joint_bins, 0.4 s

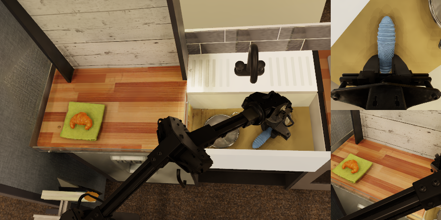R joints -52 65 -36 -3 57 -5, 288 -375 -76, 1 -6 -100, 70 71 -4, 20. Camera -2 -251 700, 40 18 -90, 7 -98 -17

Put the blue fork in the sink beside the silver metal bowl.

128 128 127 128 129 128 21
